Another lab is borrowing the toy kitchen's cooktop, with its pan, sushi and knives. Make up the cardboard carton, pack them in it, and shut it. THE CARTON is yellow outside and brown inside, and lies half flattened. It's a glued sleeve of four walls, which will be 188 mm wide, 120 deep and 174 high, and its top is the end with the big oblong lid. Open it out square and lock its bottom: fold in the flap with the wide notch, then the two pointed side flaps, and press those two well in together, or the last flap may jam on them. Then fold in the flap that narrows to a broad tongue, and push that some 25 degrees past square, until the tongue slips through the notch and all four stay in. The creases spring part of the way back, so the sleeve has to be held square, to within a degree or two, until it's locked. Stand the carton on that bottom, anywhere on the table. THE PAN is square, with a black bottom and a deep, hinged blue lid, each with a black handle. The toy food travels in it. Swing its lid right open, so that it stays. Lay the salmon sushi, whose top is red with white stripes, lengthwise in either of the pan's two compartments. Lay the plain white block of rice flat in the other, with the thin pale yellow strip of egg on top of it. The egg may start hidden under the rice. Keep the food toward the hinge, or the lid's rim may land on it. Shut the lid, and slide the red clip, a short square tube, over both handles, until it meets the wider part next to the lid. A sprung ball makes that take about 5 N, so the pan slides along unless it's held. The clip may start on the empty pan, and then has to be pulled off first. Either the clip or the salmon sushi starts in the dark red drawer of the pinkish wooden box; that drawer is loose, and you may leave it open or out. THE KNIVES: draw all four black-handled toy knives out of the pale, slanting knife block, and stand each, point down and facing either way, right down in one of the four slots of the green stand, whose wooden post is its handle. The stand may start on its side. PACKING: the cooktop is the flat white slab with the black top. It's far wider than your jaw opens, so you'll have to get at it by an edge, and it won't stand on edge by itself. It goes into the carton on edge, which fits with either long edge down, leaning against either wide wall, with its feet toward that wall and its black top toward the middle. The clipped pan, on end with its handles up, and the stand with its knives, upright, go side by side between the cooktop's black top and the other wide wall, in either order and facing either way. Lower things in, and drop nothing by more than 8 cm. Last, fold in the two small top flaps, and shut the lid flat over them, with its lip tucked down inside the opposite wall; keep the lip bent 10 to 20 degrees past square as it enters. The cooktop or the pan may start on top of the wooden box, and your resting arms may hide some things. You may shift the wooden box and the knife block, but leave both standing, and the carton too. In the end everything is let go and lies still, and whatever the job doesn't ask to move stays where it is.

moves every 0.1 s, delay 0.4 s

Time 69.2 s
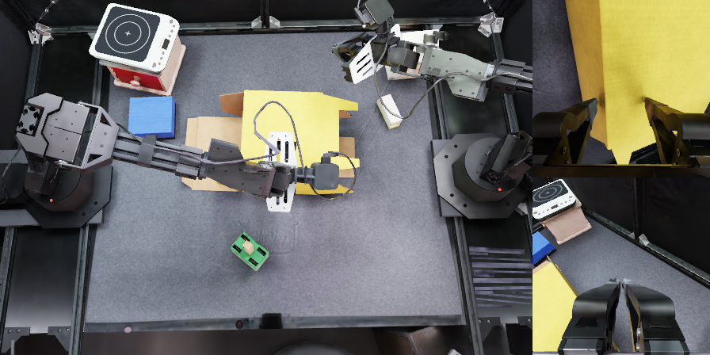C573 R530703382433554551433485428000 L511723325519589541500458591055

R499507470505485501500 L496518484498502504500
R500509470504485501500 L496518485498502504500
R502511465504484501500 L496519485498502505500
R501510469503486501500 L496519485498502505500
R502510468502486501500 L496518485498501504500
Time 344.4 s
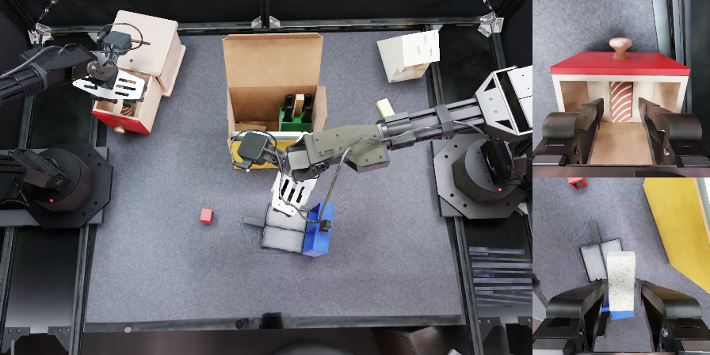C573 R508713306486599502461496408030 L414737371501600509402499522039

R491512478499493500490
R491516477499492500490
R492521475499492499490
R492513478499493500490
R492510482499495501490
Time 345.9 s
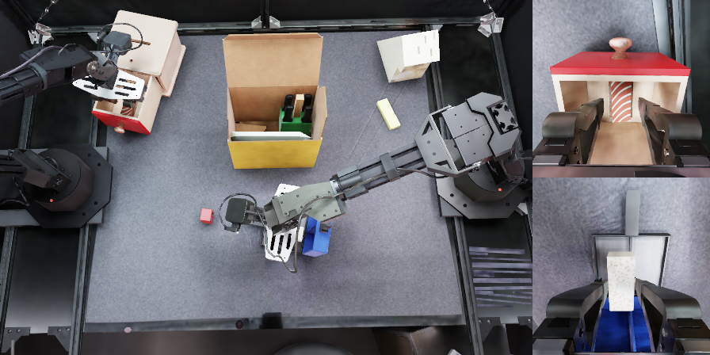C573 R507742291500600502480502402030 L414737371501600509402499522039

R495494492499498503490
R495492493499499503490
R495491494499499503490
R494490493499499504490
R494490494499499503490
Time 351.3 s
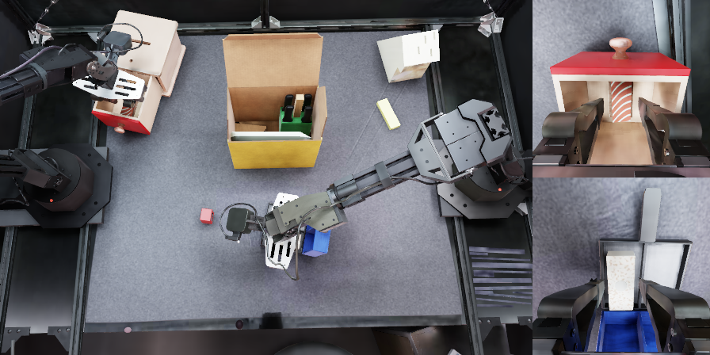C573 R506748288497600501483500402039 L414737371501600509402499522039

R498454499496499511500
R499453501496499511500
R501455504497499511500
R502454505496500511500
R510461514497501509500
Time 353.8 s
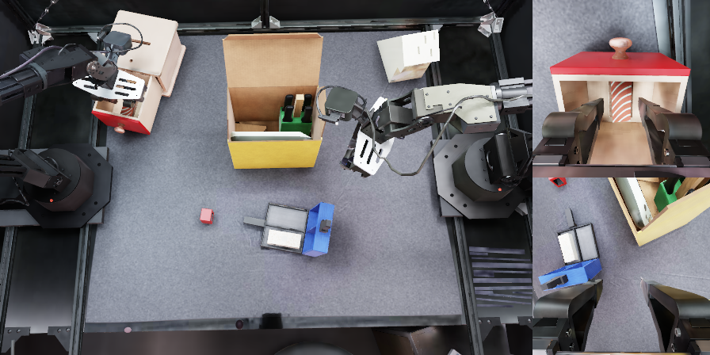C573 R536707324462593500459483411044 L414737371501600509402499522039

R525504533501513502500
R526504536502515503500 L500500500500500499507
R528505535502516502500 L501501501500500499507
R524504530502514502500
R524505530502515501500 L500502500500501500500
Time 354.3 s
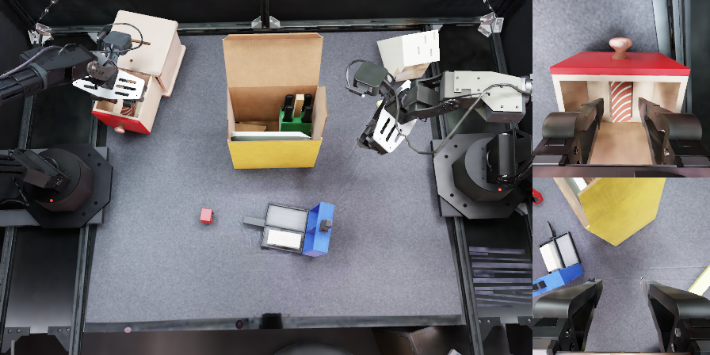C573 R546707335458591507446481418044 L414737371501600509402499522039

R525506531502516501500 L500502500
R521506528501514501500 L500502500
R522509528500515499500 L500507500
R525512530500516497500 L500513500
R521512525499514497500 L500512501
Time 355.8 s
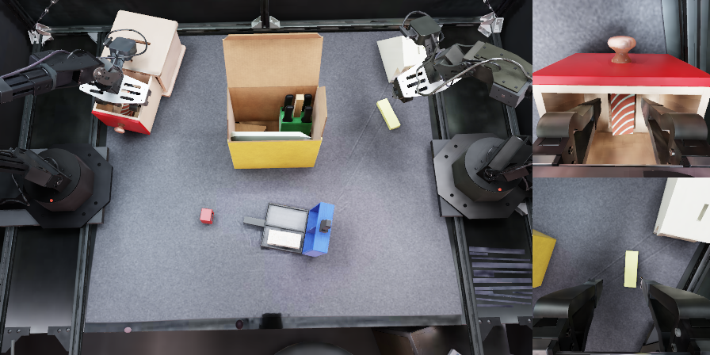C573 R571721366476594524409487460044 L414744372502600509403500522046

R500517504494500495500
R500516505495500495500
R499517505495501495500
R499514505495501495500
R499512505496501496500
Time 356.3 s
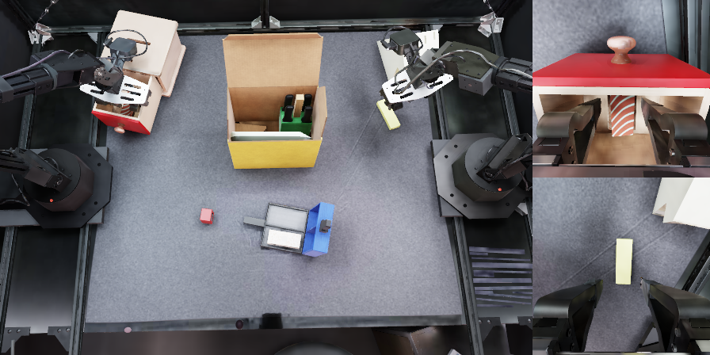C573 R572734365490599511408495462044 L414744372502600509403500522046

R500511503496501497500
R500510504497501497500
R500510504497500497500
R499508505497500497500
R499506504 L500500500500500500460
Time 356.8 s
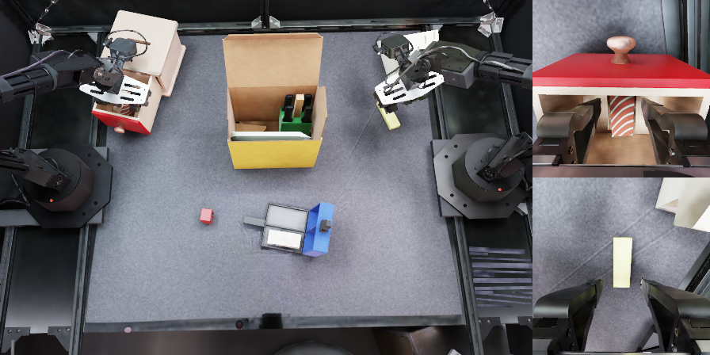C573 R572740365496600505408498462044 L414744372502600509402500522046

R500503503 L500500500500500500460
R500502503 L500500499500500500467
R500502504 L501500500500500500467
R500501503 L501500500500500500467
R501501502 L500499499
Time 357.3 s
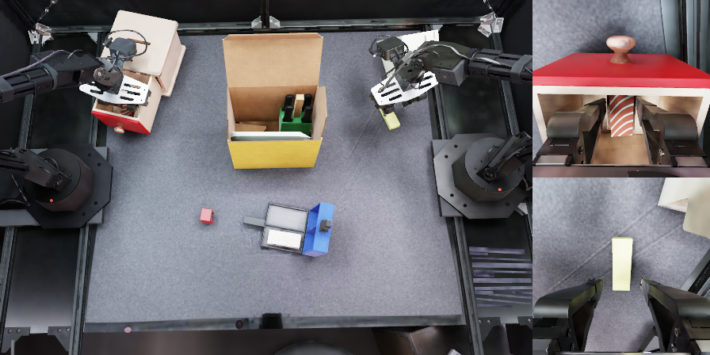C573 R572742365499600502408500462044 L414745372502600509402500522034

hold
hold
hold
hold
hold
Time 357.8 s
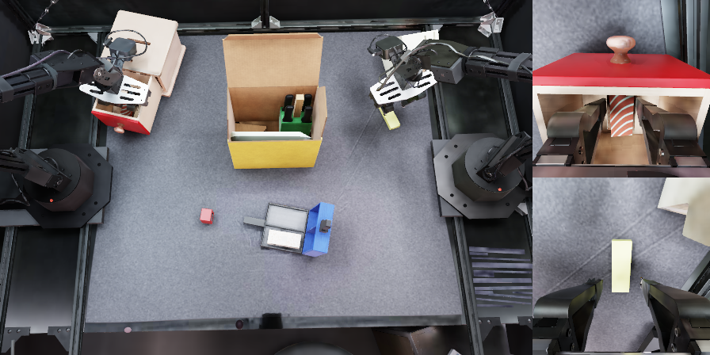C573 R572743366500600501408501462044 L414745372502600509402500522033

hold
hold
L502499501
L501499501
hold
hold
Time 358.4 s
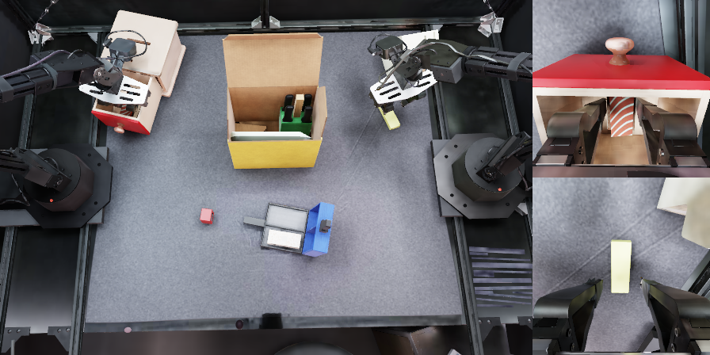C573 R572743366500600501408501462044 L414745372501600508403499522033

hold
L501499501
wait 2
L501489501
L501478501
L501470501
L501469501
L501469501
L501469501
L501468501
L502467501
L505468487501494500490
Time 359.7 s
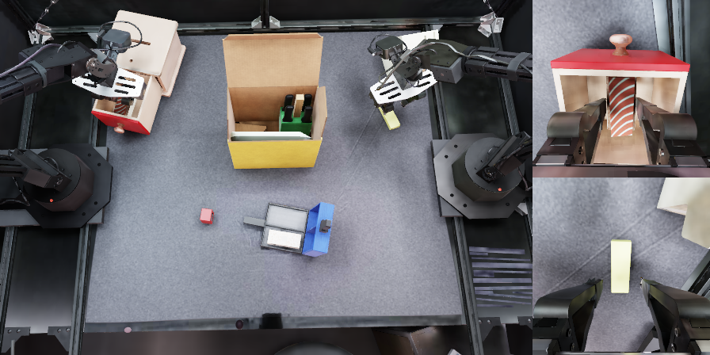C573 R572743366500600501408501462044 L414735372501600508402499521033

L507469471500488500490
L509479462500487500490
L508490460500488501490
L507497460500488501490
L502502472499493502490
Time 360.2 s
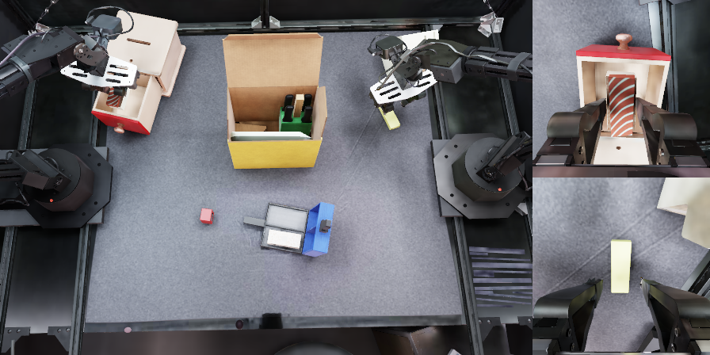C573 R572743366500600501408501462044 L414722369501600508401500516033

L501505472499493502490
L502506469499489502490
L505507460499489502490
L502506472499494503490
L504506473500494503490
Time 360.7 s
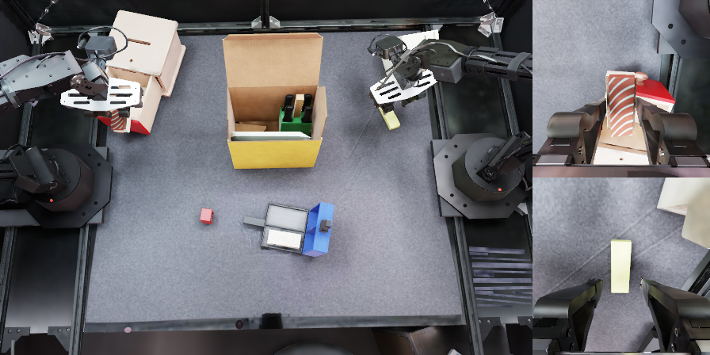C573 R572743366500600501408501462044 L418717353501600508400501498033

L506507471500490503490
L510508462499489503490
L505507474499493503490
L510506476500493502490
L516506474500489502490
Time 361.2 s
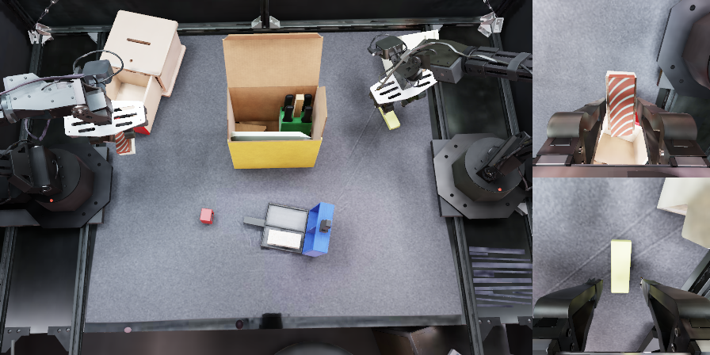C573 R572743366500600501408501462044 L421718340500600507402501481033

L522506466500489502490
L516504476500493501490
L519504478500493501490
L524504478500490501490
L530506472500488501490
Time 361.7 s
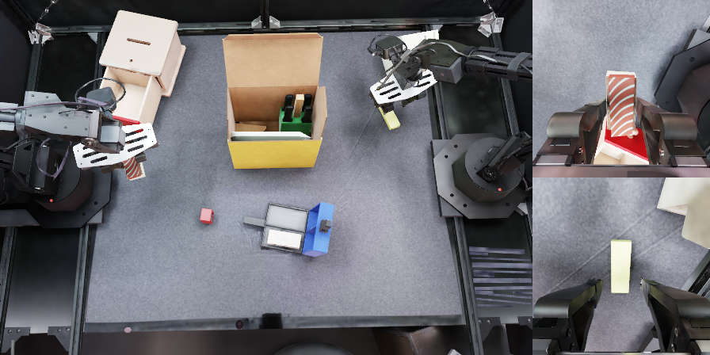C573 R572743366500600501408501462044 L426720327497600506406499465033

L521504480499492501490
L522504481499492500490
L527504480500490500490
L533505476500488500490
L523504483500492501490
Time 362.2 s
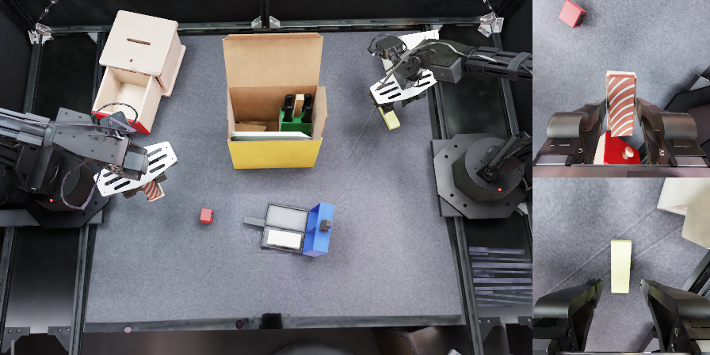C573 R572743366500600501408501462044 L435722316496600504412499452033

L525504485500491501490
L530504484500490500490
L536505481500488500490
L525504486499492500490
L527503489499491500490
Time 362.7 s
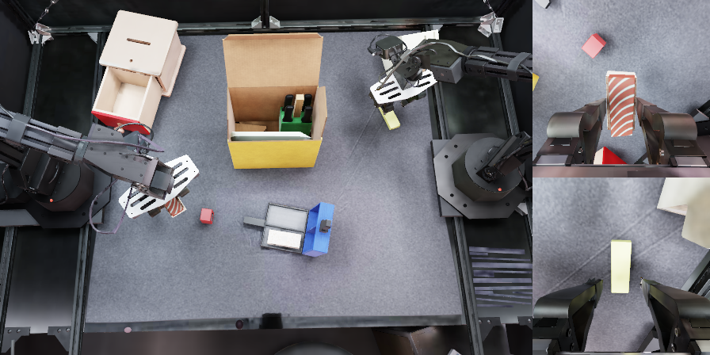C573 R572743366500600501408501462044 L446724308495600503421498439033

L532504491500489500490
L539505491500487500490
L528502494500491500490
L528502498500491500490
L533503501499489500490
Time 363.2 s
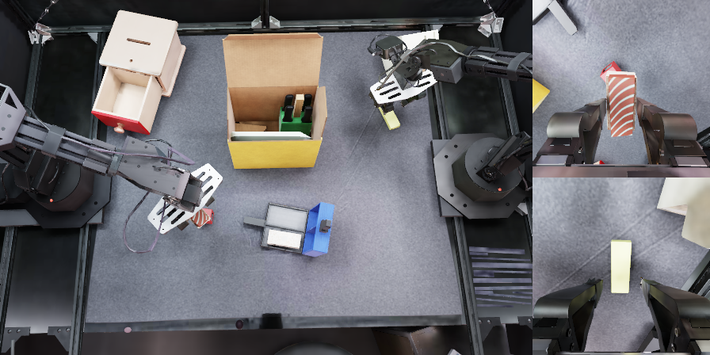C573 R572743366500600501408501462044 L459726302496600502431498428033

L541504503499486500490
L529501503500490500490
L529501504500490500490
L534501505500489500490
L542502507500486499490
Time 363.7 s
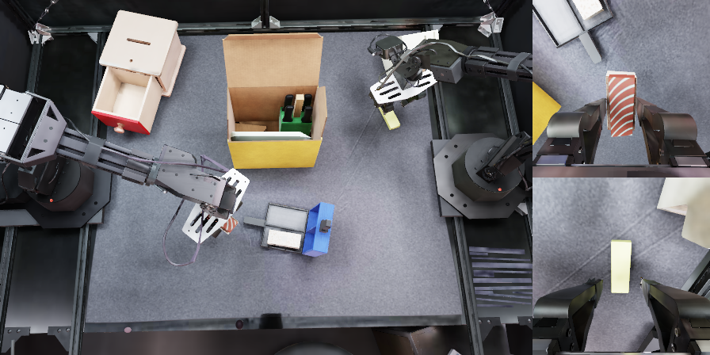C573 R572743366500600501408501462044 L473728300496600501442498418033

L529501507499490500490
L529501506499490499490
L533503506500489499490
L536503507500488499490
L528501506500490499490
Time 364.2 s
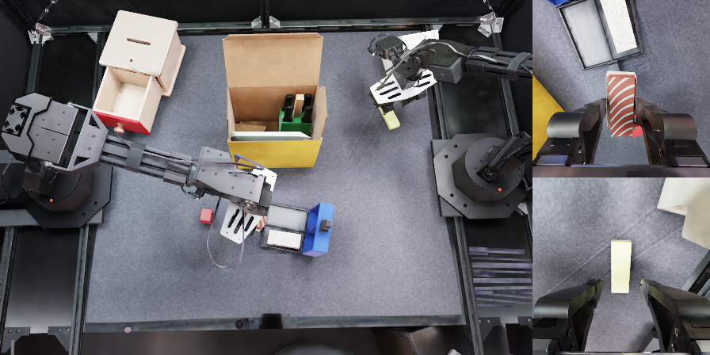C573 R572743366500600501408501462044 L487730301495600500456498410033

L520505505499493499490
L514508504499494499490
L512509504500495499490
L510507504500496499490
L509504504500496498490
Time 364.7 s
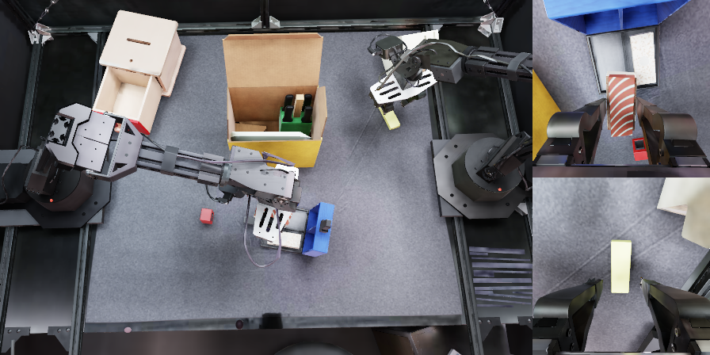C573 R572743366500600501408501462044 L499733302496600499469498405033

L508502505500496498490
L507502504499497499490
L507500504499497499490
L507501505500497498490
L506500504
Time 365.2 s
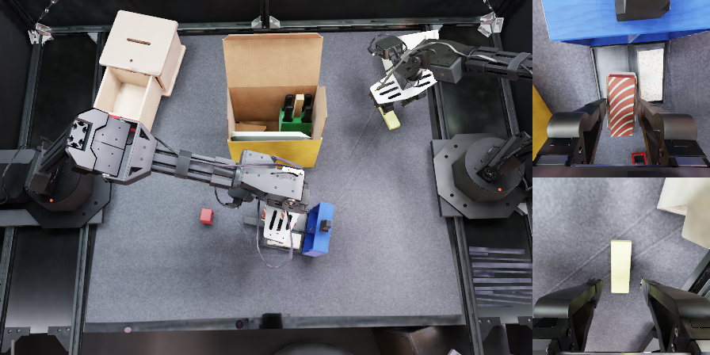C573 R572743366500600501408501462044 L503739302496600499474498403033

L504497503
L502496502
L502494502
L502494503
L502494503
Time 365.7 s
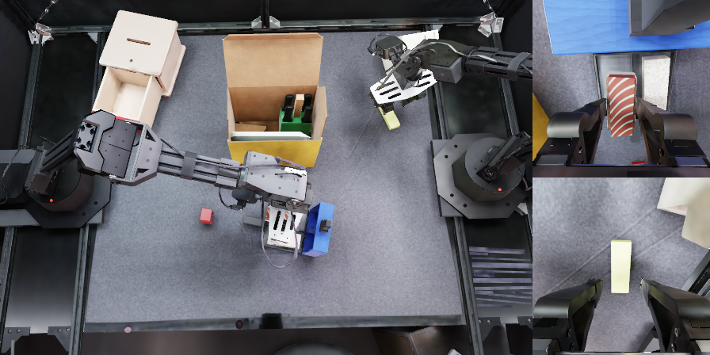C573 R572743366500600501408501462044 L505742303496600499477498403033

L502494502
L502494502
L501495501
L501496501
L501496500
L501496500
L501497499
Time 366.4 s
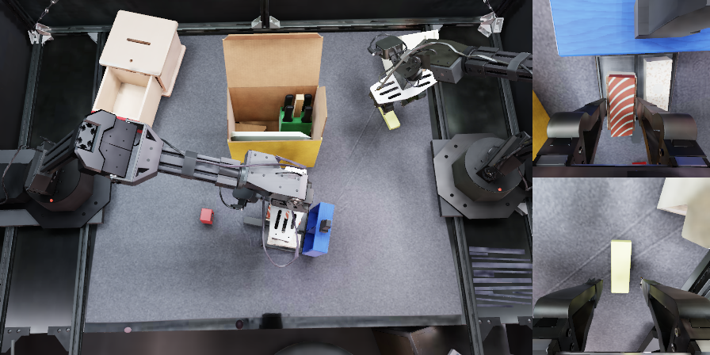C573 R572743366500600501408501462044 L505742303496600499477498403033

L500497499
hold
hold
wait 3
L500504500
L501506500499499500490
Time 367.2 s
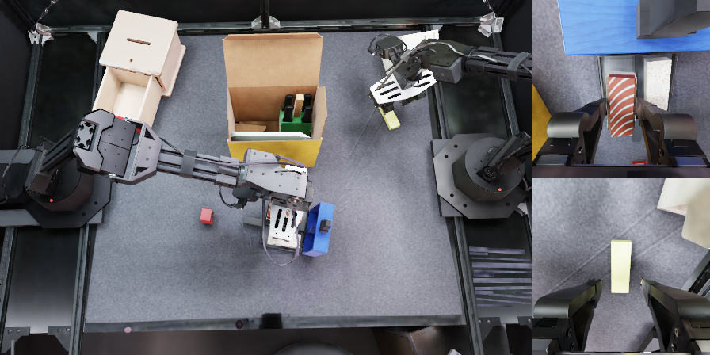C573 R572743366500600501408501462044 L505741303497600499478498403033

L501510499
L501512500
L499515500
L498517501
L497520501500499503490
L497521501500499503490
L497519501500499503490
L498516501500499503490
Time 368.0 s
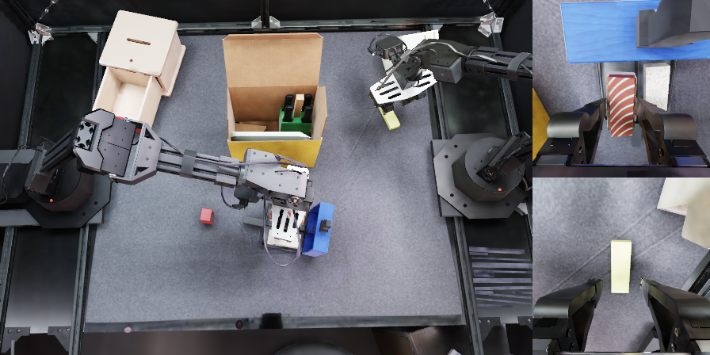C573 R572743366500600501408501462044 L507741303500600498478498402033

L499514500500499503490
L501512500
L501510501
L500509500
L500509500
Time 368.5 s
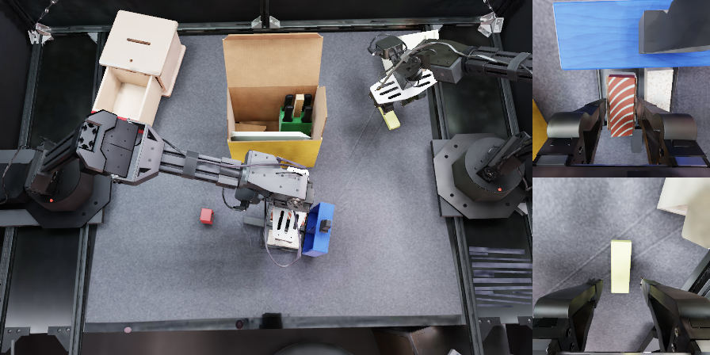C573 R572743366500600501408501462044 L507744303500600498479498402033

L499509501
L499510502
L500507501
L500504499
hold
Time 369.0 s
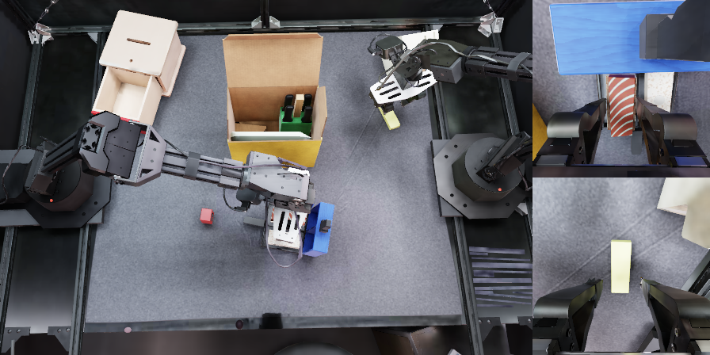C573 R572743366500600501408501462044 L507745303499600498479498402033

hold
hold
hold
hold
L500500500501501500514
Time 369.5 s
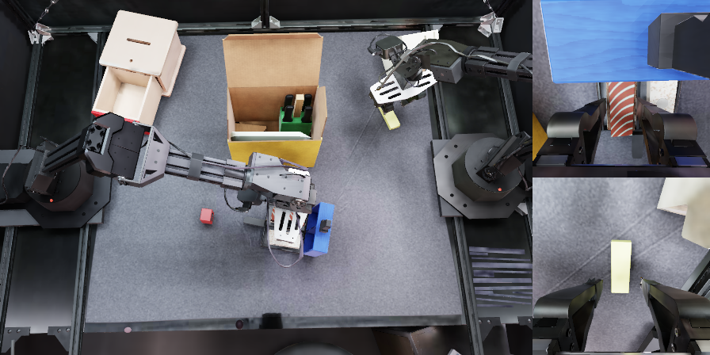C573 R572743366500600501408501462044 L507747303498600498479497402033

L500500499500501500510
L500500501500500500508
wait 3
L500489500500500498500
L501478500500500496500
L502466499499501494500
L502457500499501492500
L492452498499505491500
L483449496498509490500
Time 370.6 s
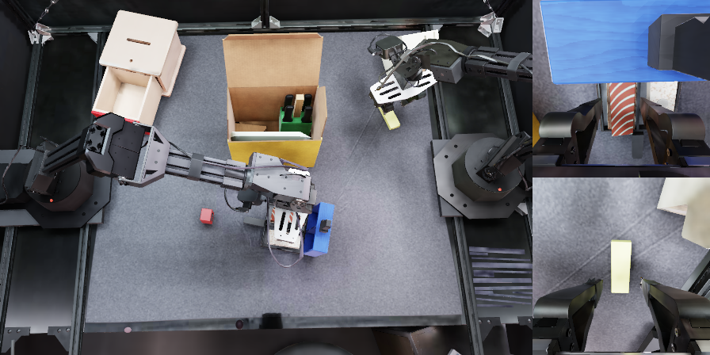C573 R572743366500600501408501462044 L507746303498600498479497402043

L471462492499514492500
L462478489499517496500
L467490489500515498500
L467496491500516498500
L467497493500519496500
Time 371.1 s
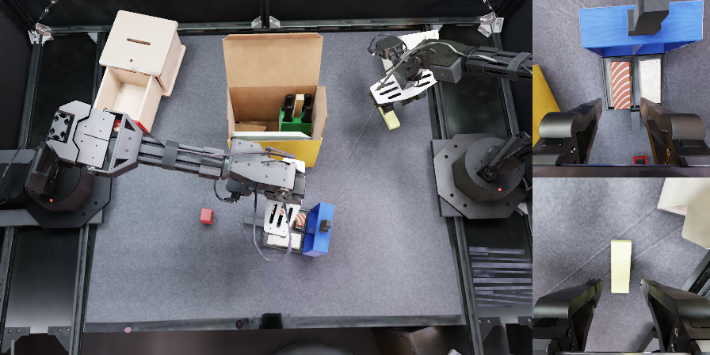C573 R572743366500600501408501462044 L505730303509600496473499404043

L466497493500522494500
L468497494500522493500
L470499496500522492500
L470500497501522492500
L473500499501521491500
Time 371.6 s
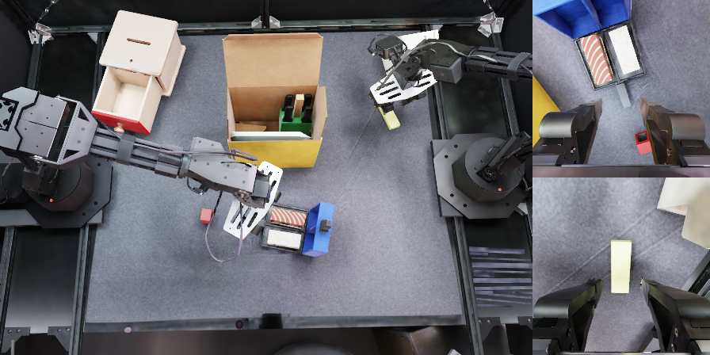C573 R572743366500600501408501462044 L492726299512599493448500414043

L474501499501521491500
L476502500502520491500
L476503501503520490500
L478503502503520490500
L479503503504520489500
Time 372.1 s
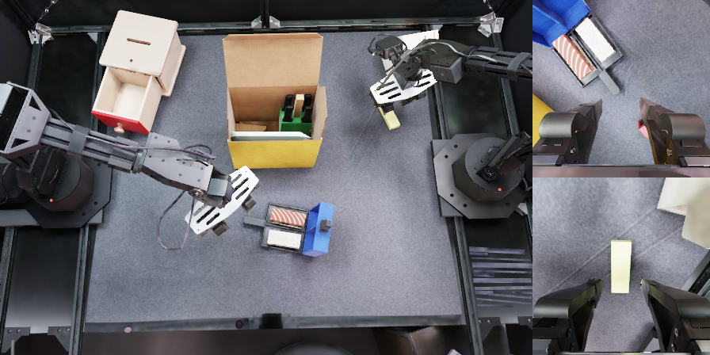C573 R572743366500600501408501462044 L481725299522597489423510436043

L479504504504519489500
L480505504505519489500
L482505504506518488500
L482505505506518488500
L483504505507518488500
